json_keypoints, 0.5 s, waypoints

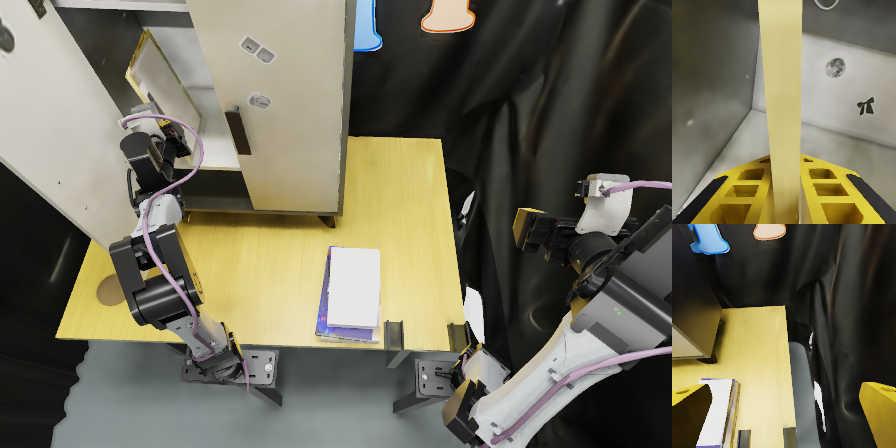R 189 -306 623, 85 -2 -53, -2 -100 1, 94. L 479 436 454, 98 15 -12, 18 -95 24, 10. Camera -130 30 1160, 47 1 -88, 6 -100 2
{"right": {"points": [87.1, -303.5, 686.7, 189.8, -249.2, 622.1, 187.5, -363.5, 623.6]}, "left": {"points": [361.0, 417.4, 467.7, 481.4, 421.6, 457.4, 476.0, 450.3, 450.2]}}

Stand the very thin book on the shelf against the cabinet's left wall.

{"left": {"points": [408.1, 428.7, 450.7, 524.9, 454.0, 465.7, 519.6, 472.9, 461.9]}}
